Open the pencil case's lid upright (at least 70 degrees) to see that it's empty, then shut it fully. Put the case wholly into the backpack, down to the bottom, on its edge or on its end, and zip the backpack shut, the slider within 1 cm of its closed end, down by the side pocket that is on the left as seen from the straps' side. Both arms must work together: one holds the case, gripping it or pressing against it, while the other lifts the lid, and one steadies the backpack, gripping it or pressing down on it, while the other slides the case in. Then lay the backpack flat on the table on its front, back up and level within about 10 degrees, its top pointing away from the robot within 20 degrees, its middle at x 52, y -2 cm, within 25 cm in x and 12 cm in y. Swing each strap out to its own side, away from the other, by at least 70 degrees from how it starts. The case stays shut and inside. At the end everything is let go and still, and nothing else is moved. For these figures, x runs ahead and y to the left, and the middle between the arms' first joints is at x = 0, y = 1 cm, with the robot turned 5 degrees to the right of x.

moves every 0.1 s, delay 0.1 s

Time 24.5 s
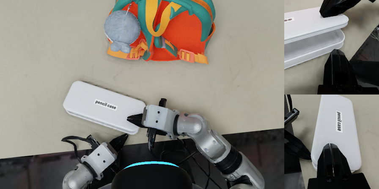C580 R490717272411543516518501598000e560704234 L490727262567538564569500428000e450694191

R498510497
R498510497
R499511497
R499511497
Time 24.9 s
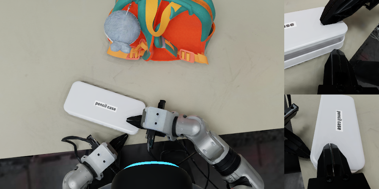C580 R490719271411543516518501598000e560704232 L490727262567538564569500428000e450694191

R499508498
R499505498
R499504498
R499503497
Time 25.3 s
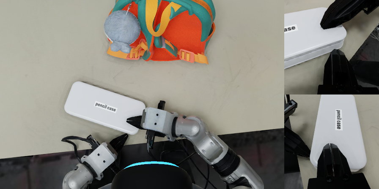C580 R490721271411543516518501598000e560704232 L490727262567538564569500428000e450694191

R500504497
R500503498
R499503498
R500503498
R500503498
R499503498
R499503498
R500503498
R500503498
R499503498
R499503498
R500503498
R500503498
R500503498
R500503498
R500503498
R499503498
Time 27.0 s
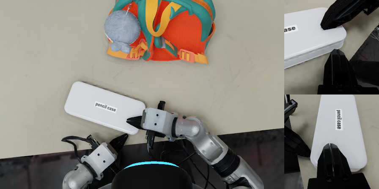C580 R490721271411543516519501598000e560704232 L490727262567538564569500428000e450694191

R499502498
R500502499
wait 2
R507496498499504499500 L486495498
R513491496499507499500 L472491495
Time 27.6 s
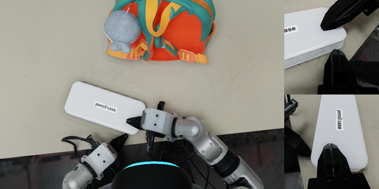C580 R490721271411543516519501598000e560704231 L489727262567539564569500428000e450693191

R517487496500508499500 L464487496
R518488497500507500500 L462488504501502500500
R521492499500507500500 L460491510501503501500
R522495499500507500500 L458495513500503501500
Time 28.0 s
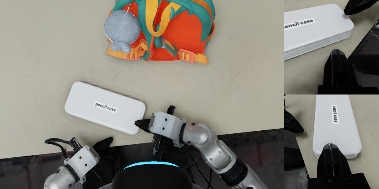C580 R497719269415546525529502596000e563703225 L477724261569540561566500425000e444689191

R518501502501507500500 L457496514500502501500
R514506505502508500500 L455496514500502501500
R512510506502508500500 L456496514500501501500
R509508505501506499500 L456496517500501502500
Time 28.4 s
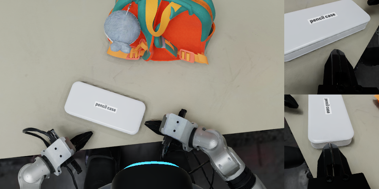C580 R502720270417546531536503593000e566702220 L465724264571541557563499422000e438688196

R504502503 L457496521500502502500
R501500502 L458496522500502502500
L462497527500502502500
L467497531500502502500
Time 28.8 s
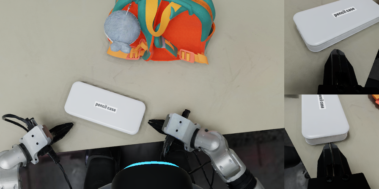C580 R504722271418546534539502592000e566701219 L453723270573543553559499419000e432689205

L471498532500502502500
L479499519
L489500517499500502500
L496499517
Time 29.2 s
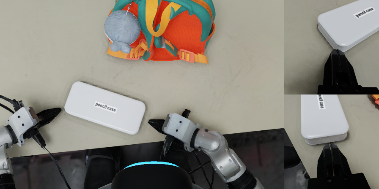C580 R504722271418546535540502592000e566701219 L447724279575544549556499417000e430690216

L498498521
L497498517500499502500
L497498515
L497497513
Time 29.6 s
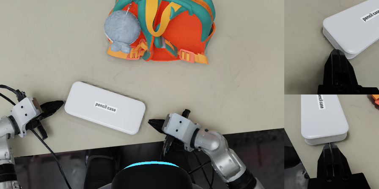C580 R504722271418546535540502592000e566701219 L448724284576545547554498416000e430691221

L496496513501499501500
L497496513
L497496513
L497496512e497495509
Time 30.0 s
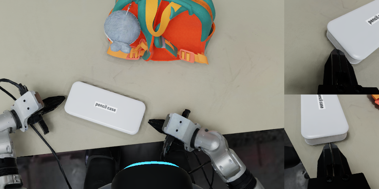C580 R504722271418546535540502592000e566701219 L449725287576546546553498415000e430691224

L495496509e497495507
L495494507
L495492507503499500500
L495492507503499500500
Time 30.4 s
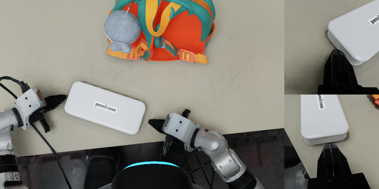C580 R504722271418546535540502592000e566701219 L449726288576547545553497415000e430690226

L494492507503498500500
L494492507503498500500
L494492507504498500500
L494491507504498500500
L495491507503498500500
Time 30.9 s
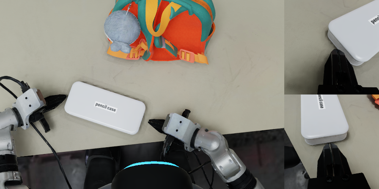C580 R504722271418546535540502592000e566701219 L449726288576547545553497415000e430690226

L495492507503498500500
L495492507503498500500
L494492507503498500500
L494492507503498500500
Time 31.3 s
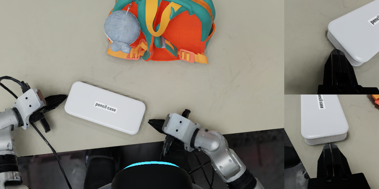C580 R504722271418546535540502592000e566701219 L449726288576547545553497415000e430690226

L494492507503498500500
L494492507503498500500
L494492507503498500500
L495493506503498500500
L496495504
L498497502
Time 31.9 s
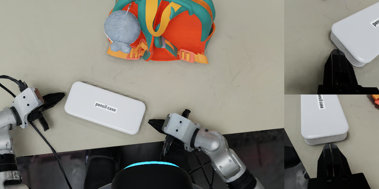C580 R504722271418546535540502592000e566701219 L448724289575546547554499416000e430690226

L498498501
L499498501
L499498501
L499498501
L499498501
L499498501
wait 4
R495507503 L505505504
R490515507 L509510508
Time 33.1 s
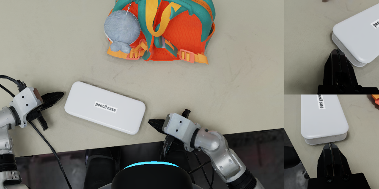C580 R504722271418546535540502592000e565702219 L448723290575545548554500416000e430690226

R486514507 L513511504
R485508506 L515509496
R489503503 L513505495
R494502501 L509503497
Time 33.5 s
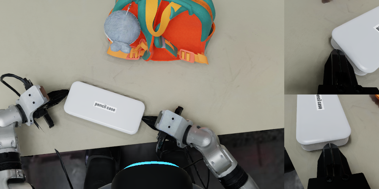C580 R499725274418546535541501591000e562704221 L451726292573546551557501418000e430691226

R499501500500498500500 L507503489499503500500
R503499501 L506503482499503499500
R506498504501496501500 L506502473499502499500
R507497506501496502500 L507500468
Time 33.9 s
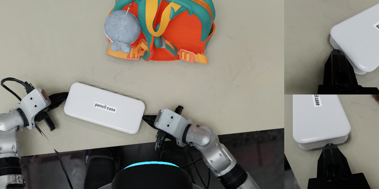C580 R501727274419547535540501592000e562704222 L451726288572547551557501418000e430691223

R506496507501495502500 L508498466500501499500
R505496507500495502500 L509496467501500498500
R503496507500495502500 L511496467
R502496507500495502500 L511496468502500498500
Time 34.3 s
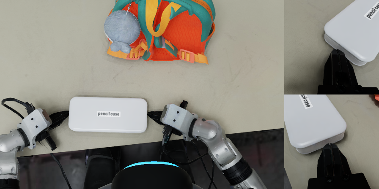C580 R504727277417547531536501593000e564703225 L452727274571548551559499419000e430688210

R501496507500495502500 L513496468503499499500
R499496507500495501500 L514496468503499499500
R498497506500496501500 L516496468502499500500
R496498505500495501500 L517497469
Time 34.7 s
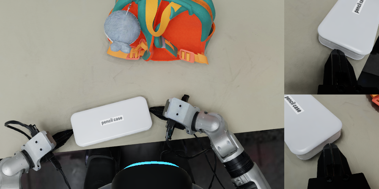C580 R505726279416547528532501595000e564702228 L455727264570547553561499421000e432685200

R494498503500495501500 L518497469502499500500
R493498502500495501500 L518498471
R494498501500496502500 L514498480
R494498500500496501500 L513499483502500499500
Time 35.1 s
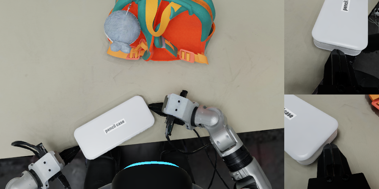C580 R504726281415547526529500596000e564702231 L460726254569547555562500422000e437681191

R493498499500496501500 L514500483
R493498499500496501500 L514500482
R493498499499497501500 L513500484500500499500
R494498498499497501500 L512499487
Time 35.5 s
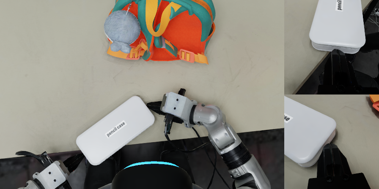C580 R503726282415546524527500596000e563702232 L462726249568547556563501422000e440680187

R494498498499497501500 L511499488
R495498498500497501500 L510500489
R494498498500497501500 L511500489
R494498498500497501500 L511500489
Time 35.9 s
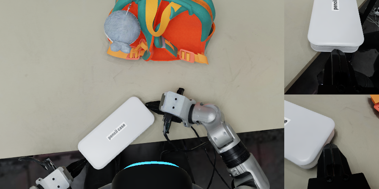C580 R502726282414546523527501596000e562702233 L464726246568547556563502423000e442678185

R494498498500497501500 L510500489
R495498497499497501500 L508500492
R496498497 L507500495
R496498497 L506500496
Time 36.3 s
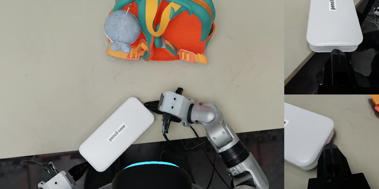C580 R501726282414546523526500597000e562702233 L465726245568547556563502422000e443678184

R496498497 L506500496
R496498497 L506500496
R497498497 L506499496
R497498497 L506500496
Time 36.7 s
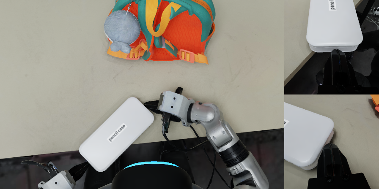C580 R501726282414546522526500597000e562702233 L465726244568547556563502422000e443678184

R498499497 L506499497
R498499498 L505499497
R498499498 L505499497
R498499498 L504499498
R498499498 L504499498
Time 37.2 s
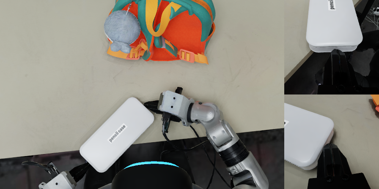C580 R501726282414546522525501597000e562702234 L466726244568547556563501422000e443677183

R505496505 L497499491
R512494511 L490499484502500499500
R512494512 L490499486
R512490514502503499500 L492499491503500501500
R508485510502503499500 L497497495504501501500
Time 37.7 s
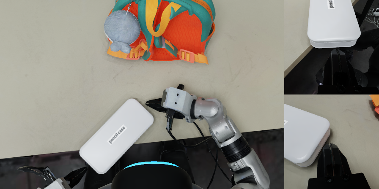C580 R503725283413545518521503598000e563701235 L464726241569545557562504422000e443677183

R508482510502503499500 L497497495504501501500
R507484508 L498498496503500501500
R507486508 L498498496502500501500
R506488508 L498499496502500501500
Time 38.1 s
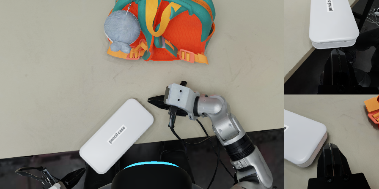C580 R504720284413545518521503598000e564700237 L463724241569542559561510421000e444677183

R506488508502502499500 L498500495502501502500
R506489508502502499500 L499500495
R506489508502503499500 L499500495501500501500
R505492508501503499500 L499500496
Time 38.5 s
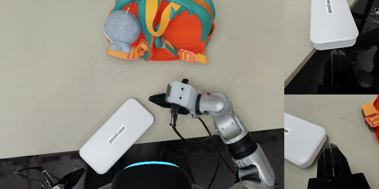C580 R504717285413545517521503598000e564699238 L462723241570541559559513421000e444677182

R505495507502503499500 L499501496
R505497507502503499500 L500502496
R505497506502503499500 L500502496
R505498506502503499500 L500502496
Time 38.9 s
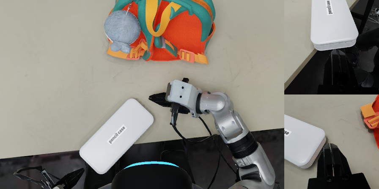C580 R504716285413545517521503598000e565699238 L462723241570540559559514421000e444677182

R506498506502503499500 L500502496
R506498507502503499500 L500502496
R505498506502503499500 L500502496
R505498506501503499500 L500501497
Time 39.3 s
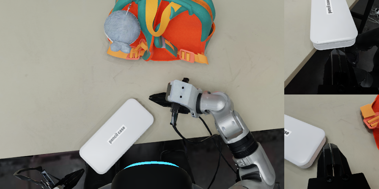C580 R504716285413545518521502598000e565698238 L462723240569541559560514421000e444677182

R505498506502503499500 L500501498
R505498506502503499500
R505498506502503499500
R505498507502503499500
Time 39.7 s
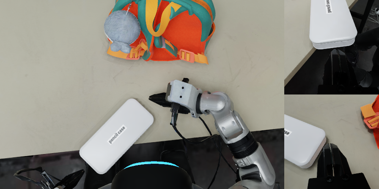C580 R504716285413545518521503598000e565698238 L462723240569541559560514421000e445676182

R505498507502503499500
R505498507502503499500
R505499507502503499500
R505499507502503499500
R504499506
R504499505
R504499505
R503499504
R503499504
R503499503
R503499503
R503499503
R502500503
R502500503
R502492504503509502540 L499501499504502507540
R502484505506516504540 L498503499507503514540
R501477504508520505540 L496503499510503520540
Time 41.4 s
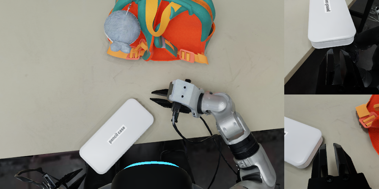C580 R505714286414544524527501596021e565699237 L462724239568543559559517421021e446677181

R501475505509521505535 L496503500510504521531
R502475504509522505522 L496503500511504521518
R502476504509522505509 L496502500511505521507
R503476504509522505500 L497501500513506519500
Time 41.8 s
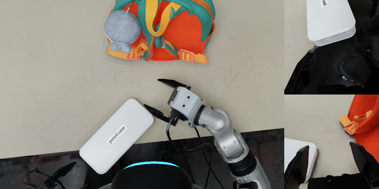C580 R505706287420535549551495586065e563703230 L462725239559551563549539422061e451678179

R503478503509521504500 L498500500514508517500
R504479503508521504500 L499500500515509516500
R503479502508522504500 L498500500514510516500
R502480504508522504500 L498500500515509516500
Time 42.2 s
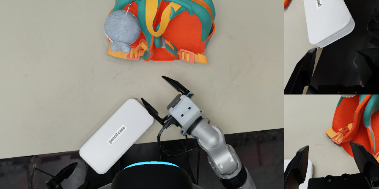C580 R505696289435521573573491567065e557707227 L461725239554551567530562428062e457682179

R502480506508521504500 L498500500515509515500
R499479508508520504500 L498501499515509515500
R496475509508519507500 L498501498514509515500
R496476510508519507500 L499501498515509512500e506515510
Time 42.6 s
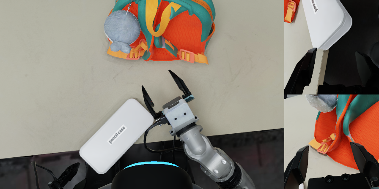C580 R507690293455512588588488547065e555707231 L461725240553548570513577437062e460687182

R500479512508520505500 L499500498517509509500e497506505
R502481515508521504500 L499501498518509504500
R502483516507522503500 L499503498518508502500
R502484515506521503500 L499503500518507501500
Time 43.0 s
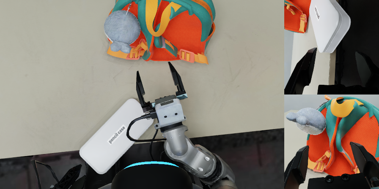C580 R506681298476500597597494524065e544708237 L462725240556536575502590456062e459690184

R502486513505519502500 L501503499516507501500
R502490511505515501500 L503501501514506500500e477488499
R501491508504512501500 L503500501512504499500
R500492506504510501500 L502499503511503498500
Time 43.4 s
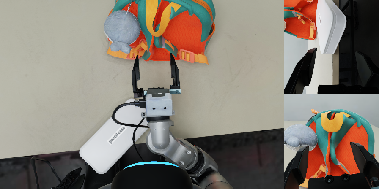C580 R506676303498492600600497502065e534707242 L462725240562522575498596473062e452687184

R499492505503509502500 L501499502509502498500
R500493504503508501500 L501500502508502499500
R499492504503507501500 L501500502508502500500
R500493503503507501500 L501500502507502500500
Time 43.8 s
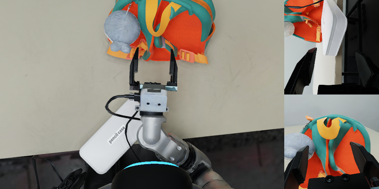C580 R507674305506490599600499494065e531706243 L462725240564515575499598482062e449686185

R499495502503504501500 L501500501512504499500
R499497500 L501500502517506498500
R498498499 L501501500513505499500
R498498498 L501501499506502500500
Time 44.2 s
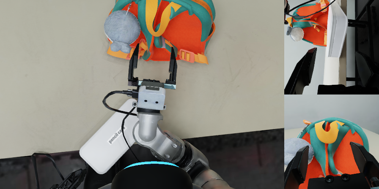C580 R507673306511488599599501489065e529706244 L462725241569502572500600498062e444687188

R498498498
R499498498
R499498498
R499498498
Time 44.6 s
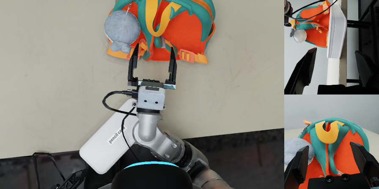C580 R507673306511488599599501489065e529706244 L463726241569501572499600499062e443687189

R499498498
R499498499
R499498499
hold
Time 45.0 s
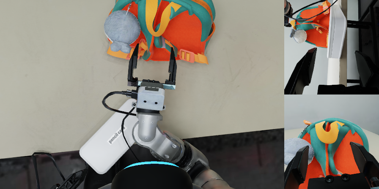C580 R507673306511488599599501489065e529706244 L462725241569501572499600499062e443687189

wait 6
R501501509 L504500507
R503502519499499500500 L508500514
R504503517 L508499511
R504504517 L509499510e494499504
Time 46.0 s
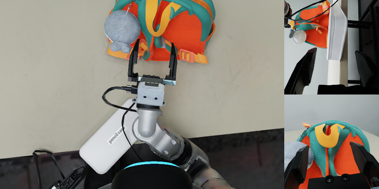C580 R507672309511487598599500488065e530705246 L464726244570501572499600500062e443688190

R503503516 L509500510e492498505
R503501517500499500500 L510499511
R503502512 L508499507
R502501510 L506499506
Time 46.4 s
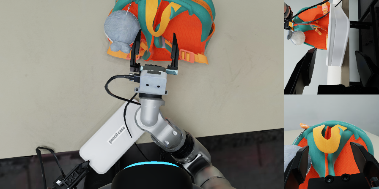C580 R508672314511487599599500489065e531704248 L466726247570501572499600499062e441687191

R502501509 L506499505e493498505
R502500510 L507499506e492498506
R502501510 L507499506
R502501510 L507499506
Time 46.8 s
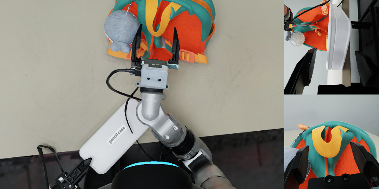C580 R508673317511487599599500489065e531703249 L468726248570502572498600499062e440687192

R503501510 L506499506
R502500507 L505499504
R502500504 L504499503
R501500502 L503499501e497499503
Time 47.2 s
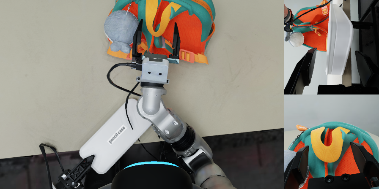C580 R509673320511487599599500489065e531702250 L469726250569502572498600499062e440687193

L502499501e496499503
L502499501
L502499501
hold
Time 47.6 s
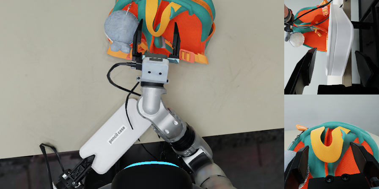C580 R509673320511487599599500489065e531702250 L470726250569501572499600499062e439687193

hold
hold
R500499500500500500460 L501499500500500500460
R500499500500500500460 L501499500500500500460
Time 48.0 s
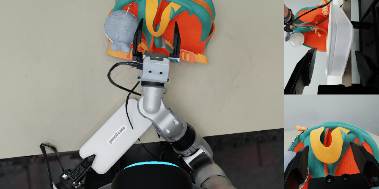C580 R509673320510487599599500490052e531702250 L470726250569501572499600499048e439687193

R500500500500500500460 L501499500500500499460
R500500500500500500460 L500500500500500500471
R501500500500500500460 L500500500500500500472
R501500500500500500460 L500500500500500500472
